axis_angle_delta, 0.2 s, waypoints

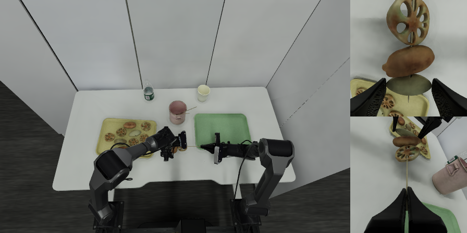R 292 -135 66, 31 87 -39, 80 -1 59, 1. L 294 52 73, 21 3 -98, -98 -1 -21, 67. Camera -96 30 1034, 50 -2 -86, -2 -100 2

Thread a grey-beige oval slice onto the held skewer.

right position: 0.0 0.0 0.0; rotation: 0.26 0.02 -0.96 0.3; gripper: 0.0
left position: -0.2 -1.6 0.7; rotation: -0.02 -0.99 0.16 6.1; gripper: 6.5
